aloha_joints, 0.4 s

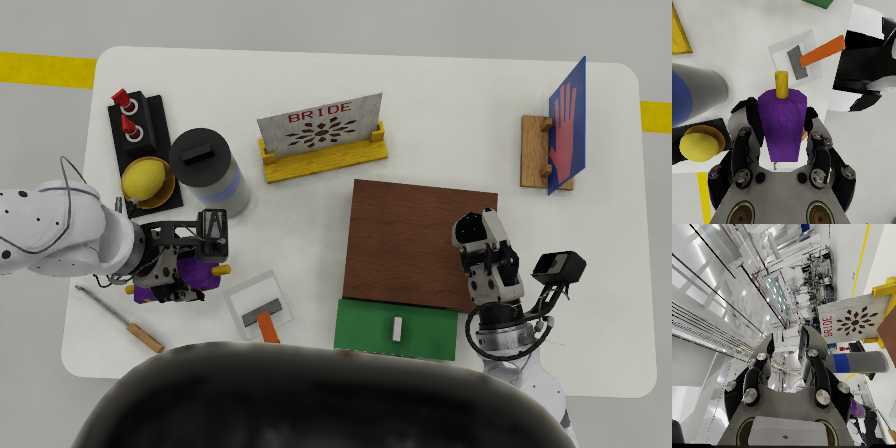R joints -117 -74 83 -109 31 -24 14, 368 -187 251, 95 28 14, 4 36 -93, 35. L joints -25 -40 67 -110 24 -20 -8, 274 207 142, -7 -46 -89, -97 -16 16, 57. Camera 170 -9 1092, 20 2 -98, 8 -100 0
[-0.432, -0.702, 1.175, -1.921, 0.415, -0.343, -0.134, 0.46, -2.037, -1.290, 1.451, -1.907, 0.537, -0.413, 0.237, 0.28]

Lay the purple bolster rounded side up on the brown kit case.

[-0.421, -0.580, 1.156, -1.907, 0.360, -0.481, 0.055, 0.13, -1.988, -1.148, 1.459, -1.805, 0.531, -0.541, 0.468, 0.29]
